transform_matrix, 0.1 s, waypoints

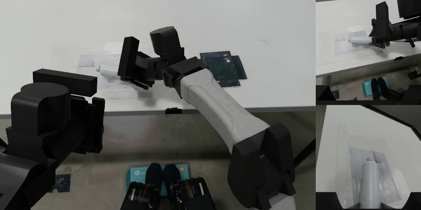R 579 101 47, 40 78 -48, 88 -18 45, 34. L 337 167 156, 80 -16 -58, -20 -98 0, 42. Camera 65 33 639, 57 -1 -82, -1 -100 0
right matrix: -0.263 0.877 0.402 0.579 0.600 -0.178 0.780 0.101 0.756 0.446 -0.480 0.047; gripper: 0.034
left matrix: 0.571 -0.202 0.796 0.337 -0.120 -0.979 -0.163 0.167 0.812 -0.003 -0.584 0.156; gripper: 0.042

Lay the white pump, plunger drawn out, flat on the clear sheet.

right matrix: -0.271 0.891 0.365 0.575 0.599 -0.141 0.788 0.103 0.753 0.432 -0.496 0.031; gripper: 0.022
left matrix: 0.578 -0.211 0.788 0.337 -0.123 -0.977 -0.172 0.167 0.807 0.003 -0.591 0.156
